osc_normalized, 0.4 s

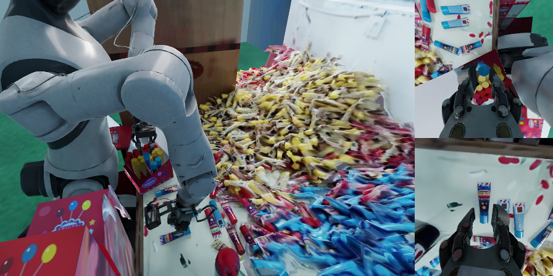R 234 -330 49, -35 -1 -94, -1 100 0, 37. L 178 -52 174, -4 -47 -88, -100 4 3, 22. Camera 213 -747 735, 24 76 -60, 95 -30 0

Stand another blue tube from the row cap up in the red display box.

[-0.028, 0.003, -0.111, 0.000, 0.000, 0.000, 0.38, -0.080, -0.025, -0.108, 0.015, -0.037, 0.001, 0.80]
